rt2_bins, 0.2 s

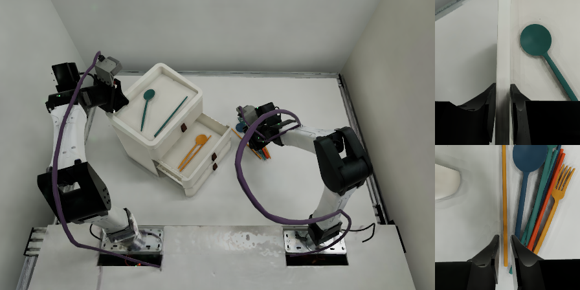R 358 -116 45, 43 34 -84, 63 -78 1, 11. L 392 333 267, 71 -48 -51, -56 -83 2, 16. Camera -182 37 964, 50 -1 -87, 0 -100 2

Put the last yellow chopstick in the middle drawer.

0 128 127 123 126 131 129 224 128 128 128 128 128 128 255
